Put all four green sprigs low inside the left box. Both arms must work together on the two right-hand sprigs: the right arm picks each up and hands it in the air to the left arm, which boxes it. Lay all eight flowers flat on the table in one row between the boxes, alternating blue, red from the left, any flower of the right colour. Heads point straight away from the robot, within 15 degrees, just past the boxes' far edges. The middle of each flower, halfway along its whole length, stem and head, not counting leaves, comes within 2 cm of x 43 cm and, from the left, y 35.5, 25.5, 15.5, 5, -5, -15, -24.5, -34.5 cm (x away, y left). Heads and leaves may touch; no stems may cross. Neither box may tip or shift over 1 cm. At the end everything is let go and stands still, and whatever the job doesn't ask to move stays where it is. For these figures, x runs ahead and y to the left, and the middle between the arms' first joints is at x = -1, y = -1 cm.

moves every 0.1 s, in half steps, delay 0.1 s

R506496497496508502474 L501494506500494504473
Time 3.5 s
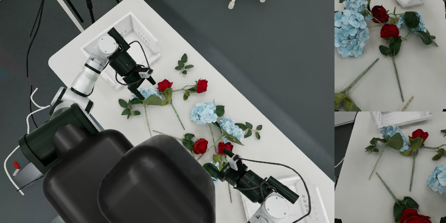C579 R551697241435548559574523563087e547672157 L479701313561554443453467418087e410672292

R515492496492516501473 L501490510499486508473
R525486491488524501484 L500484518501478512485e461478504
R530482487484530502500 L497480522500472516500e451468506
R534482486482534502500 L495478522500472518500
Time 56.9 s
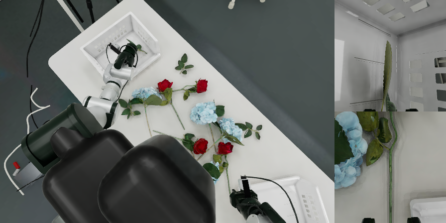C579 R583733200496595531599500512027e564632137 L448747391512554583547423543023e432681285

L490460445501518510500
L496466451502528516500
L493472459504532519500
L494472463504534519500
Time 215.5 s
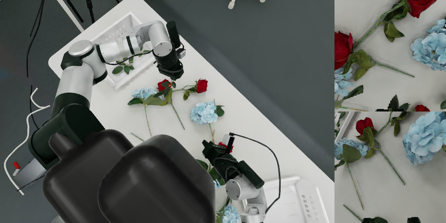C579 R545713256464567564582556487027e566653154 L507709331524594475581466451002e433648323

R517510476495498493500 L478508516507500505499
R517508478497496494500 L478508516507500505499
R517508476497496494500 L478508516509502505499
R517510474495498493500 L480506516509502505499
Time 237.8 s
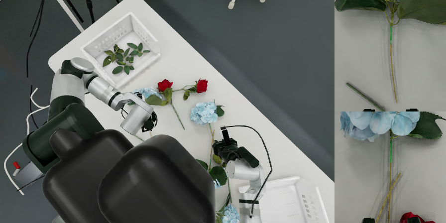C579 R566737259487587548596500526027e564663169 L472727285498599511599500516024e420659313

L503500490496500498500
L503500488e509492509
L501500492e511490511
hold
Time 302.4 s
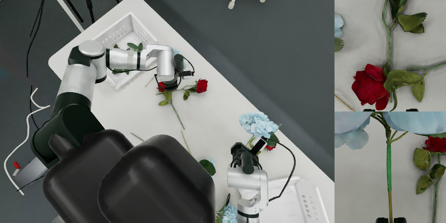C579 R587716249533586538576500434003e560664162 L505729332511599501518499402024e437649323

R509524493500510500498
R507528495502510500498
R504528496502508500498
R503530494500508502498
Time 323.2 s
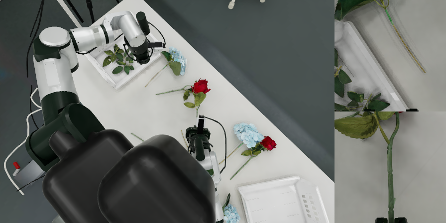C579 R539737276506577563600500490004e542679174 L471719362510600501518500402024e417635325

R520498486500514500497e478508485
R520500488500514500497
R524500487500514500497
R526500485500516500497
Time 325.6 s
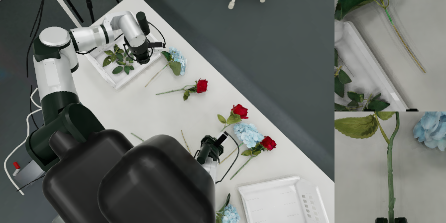C579 R563748260542578547575500434004e524684170 L471719362510600501518500402024e417635325

R515520492502514500497e507500507
R509512495502508500497e518498502
R506510501500502498497
R506514503500504498497
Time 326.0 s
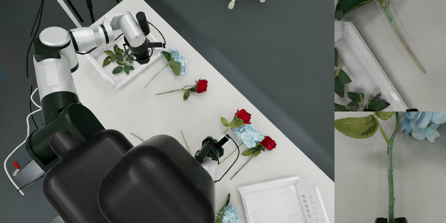C579 R565752258545578544569501428004e525684171 L471719362510600501518500402024e417635325

R506518503
R506514503502504498497e513500508
R506508503e518498504
R502508504
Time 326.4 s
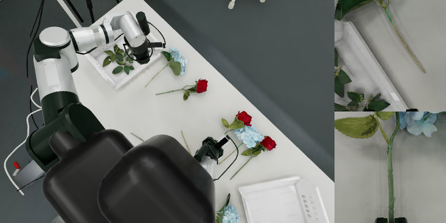C579 R566755257547577542566501425004e525684172 L471719362510600501518500402024e417635325

R502510502
R502510504
R499508506
R499508508
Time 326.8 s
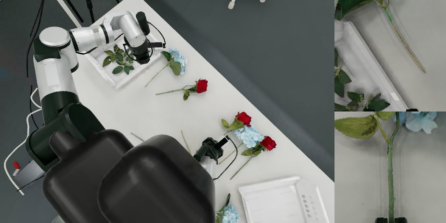C579 R567758257547578542566500425004e526684173 L471719362510600501518500402024e417635325

R499508506e517498506
R501506506e522496505
R504502504
R500502504
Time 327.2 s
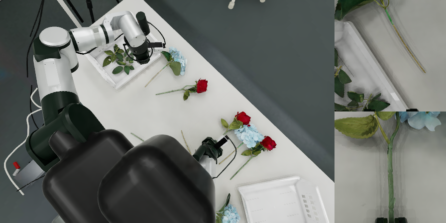C579 R566760257547577542566500425004e528684174 L471719362510600501518500402024e417635325

R500504504
R500506504
R499504506
R499504506
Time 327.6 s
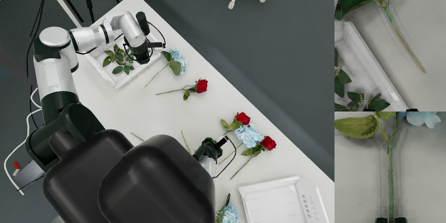C579 R567761257547578542566500425004e528684174 L471719362510600501518500402024e417635325

R499504508e515498506
R499504508e517498506
R502504504
R502506502
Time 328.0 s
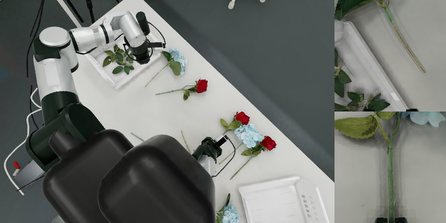C579 R566762257547577542566501425004e530684175 L471719362510600501518500402024e417635325

R502504504
R499502506
R499500506
R499498506
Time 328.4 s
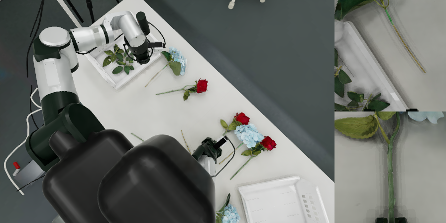C579 R567763257547578542566500425004e530684175 L471719362510600501518500402024e417635325

R499498506502500500521
R499498506502500500521
R499498506500498500515
R500498504
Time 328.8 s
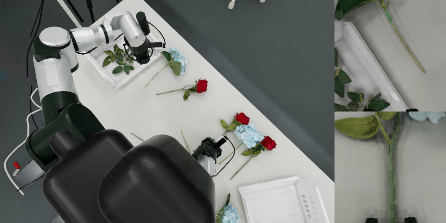C579 R567763257547577542566500425022e530684175 L471719362510600501518500402024e417635325

hold
hold
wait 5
R495490495 L509502491
R489482491 L516504484
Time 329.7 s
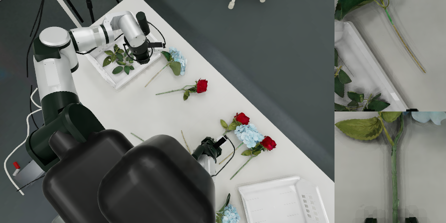C579 R566762258547577543567500426023e530684175 L472719362510600502518500402024e417635325

R486482486 L523506478
R486482484 L520506480
R489488489 L514506486
R493486491502504502500 L514506486
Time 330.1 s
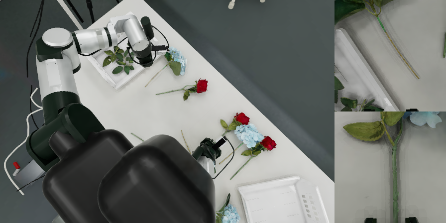C579 R564758256547577543567500426023e529683171 L475720359510599501518500402024e418636325

R495480491502506502500 L518506482
R495474491502506502500 L521506478
R497474494500506502500 L520506480
R497476494500506502500 L520506480
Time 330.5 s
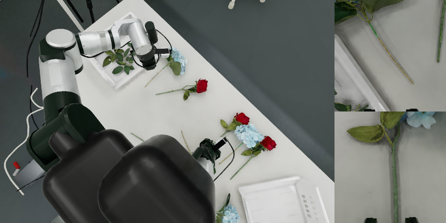C579 R563754255547577542565502424023e529683169 L479721355510599502518500402024e420637325

R497474494502506502500 L520506480
R497476492502508502500 L520508480
R497478492502506502500 L518506482
R497480492502508502500 L518506482
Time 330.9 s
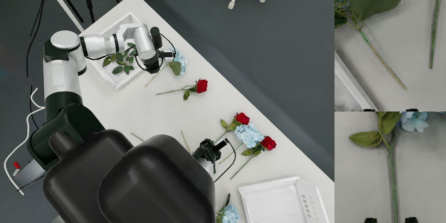C579 R562749254548578541561504421023e528683167 L483722351510599501518500402024e422639325

R499480492502510502500 L518506482500498500500
R499480492502510502500 L521506478
R499478494502510504500 L521506478
R499480492502510504500 L521506478
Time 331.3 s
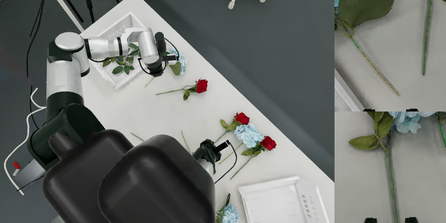C579 R561744253549578539557506418023e526683166 L487723348510599501519500402024e424641325

R499478494502510502500 L520508480
R497480492502510502500 L520508480
R499480494502508502500e502498496 L520506480
R498486486502510504500e501498490 L520506480
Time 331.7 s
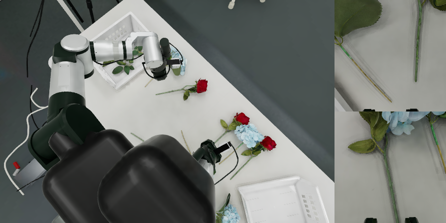C579 R560740251550579536550508414023e525683165 L492725343510599501519499402024e428644324

R494490481502510504500 L520506480
R490492479502510504500 L518506480
R493492477502510502500 L520506480e513520491
R492492479502510502500 L520506480e515520492
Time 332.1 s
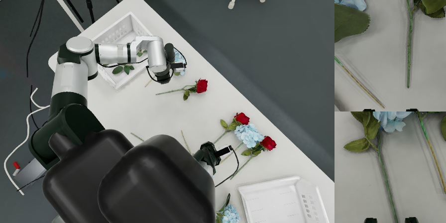C579 R559737248550579535545511411023e523683163 L497726339510599502519500402024e431646324

R491494477502510504500 L521508478
R491492477502510504500 L518508480
R494494481502508502500 L516504484
R494496481502510502500 L511502489
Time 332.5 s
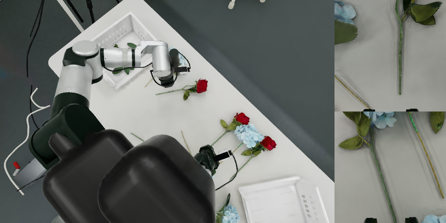C579 R557736244550580533540513409023e521682160 L500727336510599501519499402024e433649323

R491498475502510502500 L509504491
R489500471502510502500e492492479 L509504491
R487500470502510502500e494492479 L509504491
R487500470500510502500 L509504491
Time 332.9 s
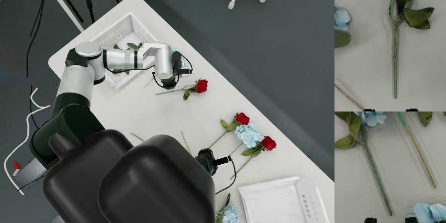C579 R555736240551580531533515407023e518681157 L502728334510599501519499402024e435650322

R487500470500510504500 L509504491
R487500470502510504500 L509504491
R491498477502508502500 L505502495
R491500477502508502500
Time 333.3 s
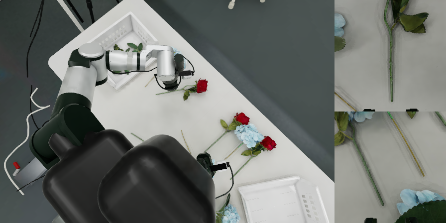C579 R552735234551582528526517405023e515679153 L505728332510599501519499402024e437651322

R491498475502508502500
R489498473502508502500
R489498475502510502500
R487500472502510502500
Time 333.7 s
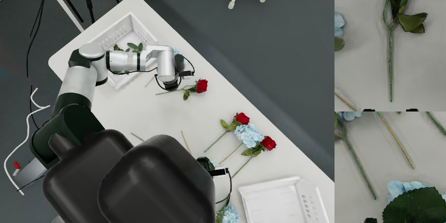C579 R550735229551582526519518404023e512677149 L505728332510599501519499402024e437651322

R487500472502510504500
R485498474504508504500
R490498481502506502500
R492500479502508502500
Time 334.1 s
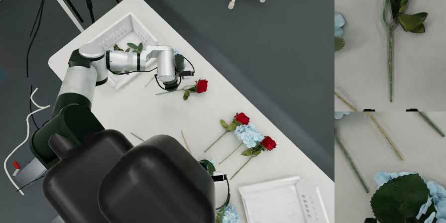C579 R548735224550583524514520403023e508675146 L504728332510599501519499402024e437651322

R491498477502510502500
R487498472502510502500
R487498472504510502500
R487498472504508502500
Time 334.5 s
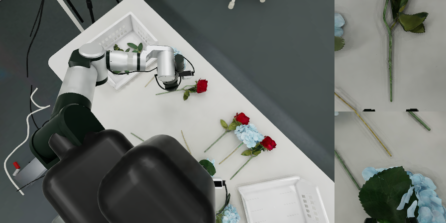C579 R545735219550584522506522403023e505672143 L504728332510599501519499402024e437651322

R489498473502508502500
R489498473502510502500
R492498481502508502500
R490500479502506502500
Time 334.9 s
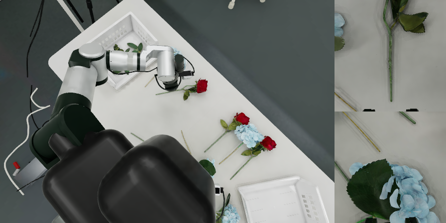C579 R543734214550585520500523403023e502669140 L504728332510599501519499402024e437651322

R491498477502508502500
R489498471502510502500
R491498473502510502500
R489498471502508502500
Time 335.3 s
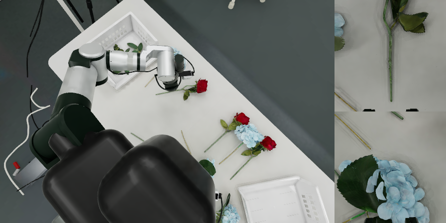C579 R540734209549585518494524403023e499666137 L504728332510599501519499402024e437651322

R489498473502508502500
R489498473502510502500
R494498479502508502500
R492498479502508502500
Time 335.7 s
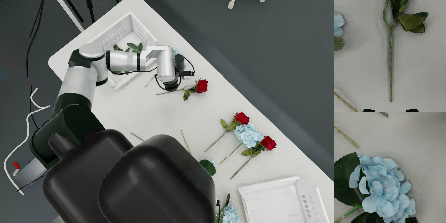C579 R538734203548586516486525404023e495662133 L504728332510599501519499402024e437651322

R491498477502508502500
R489498473502508502500
R489498471502510502500
R489498471502510502500
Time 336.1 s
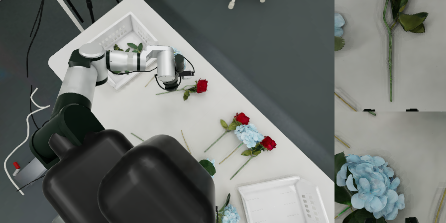C579 R535734199547587514480526405023e493658131 L504728332510599501519499402024e437651322

R489498473502508502500
R491498473502508502500
R492498479502508500500e479478493
R493498477502508500500e478478495
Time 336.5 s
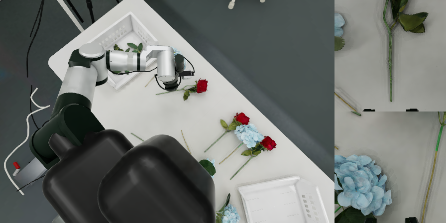C579 R533733194546588512474527407023e490653129 L504728332510599501519499402024e437651322

R491498475502508502500
R491498475500508502500
R492498479502508502500
R492498481502506502500
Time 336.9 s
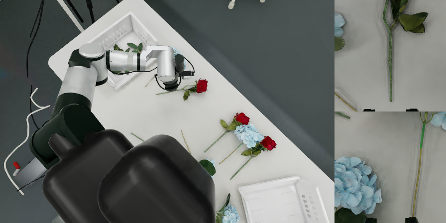C579 R531733189545589511468527409023e488649127 L504728332510599501519499402024e437651322

R494498481502506502500
R494498483502506502500
R494500483
R496500485500504500500
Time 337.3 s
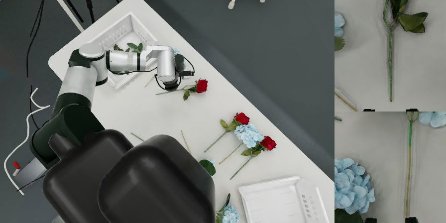C579 R529733186544589510464528411023e486645126 L504728332510599501519499402024e437651322

R496500485500504500500
R497500490
R497500490500504500500
R499498490
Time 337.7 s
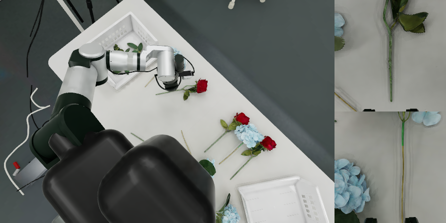C579 R528733184544589509462528412023e485643126 L504728332510599501519499402024e437651322

R499498492500502500500
R499500492502502500500
R499500494
R499500492500502500500
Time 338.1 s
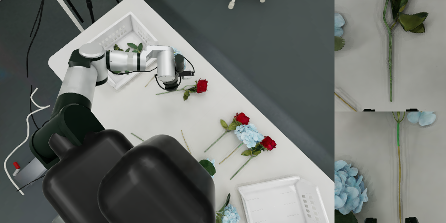C579 R527733182544590509460528413023e485642125 L504728332510599501519499402024e437651322

R499500492
R499500492500502500500
R499500494
R499500494500502500500
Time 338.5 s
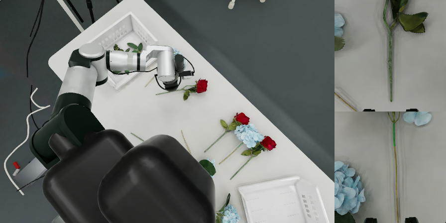C579 R527733181543590508458528413023e484641125 L504728332510599501519499402024e437651322

R499500494
R499498492500502500500
R499498492
R499500494502502500500
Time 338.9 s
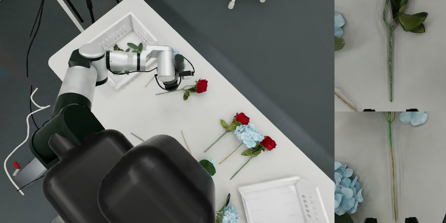C579 R526733180543590508457528414023e484640125 L504728332510599501519499402024e437651322

R501500494
R501500494e490494503
Re489498505
hold
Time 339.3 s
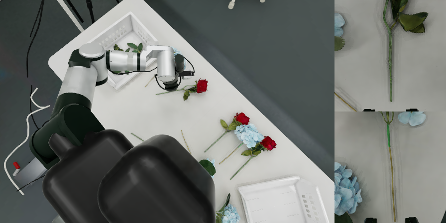C579 R526732179543590508457529414023e483638125 L504728332510599501519499402024e437651322

hold
hold
L502512500
L502524500
L504532496
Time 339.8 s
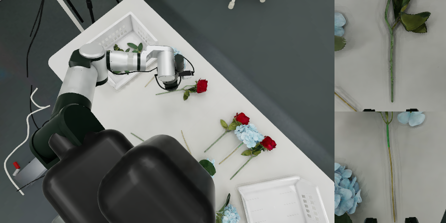C579 R526732179543590508457529415023e483638125 L504730332510599502519500402024e437652321

L502526496
L500526496
L502528498
L502532496
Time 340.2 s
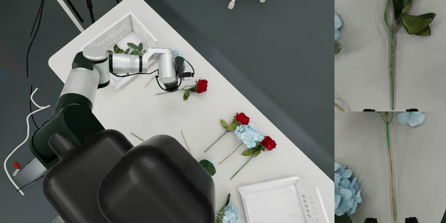C579 R526732179543590508457529415023e483638125 L505735333510599502519500402024e439654320

L502532496
L500532496498498500500
L500532496
L500526496
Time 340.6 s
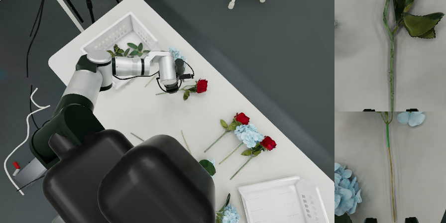C579 R526732179543590508457529415023e483638125 L506741333510599502520500402024e441656318

L501526494
L502530496
L500532496
L502532496
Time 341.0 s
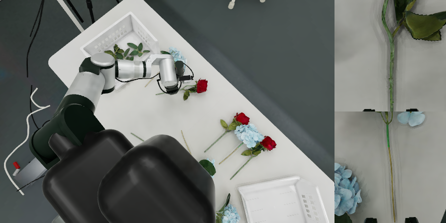C579 R526732179543590508457529415023e483638125 L506746333510599501520499402024e443659316

L502532496
L502532496
L502518498
L504518498
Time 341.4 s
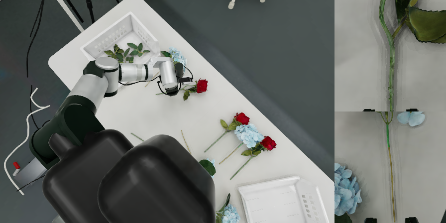C579 R526732179543590508457529415023e483638125 L506752333510600501520499402024e446661314

L506524499
L504530496
L504520496
L504520496
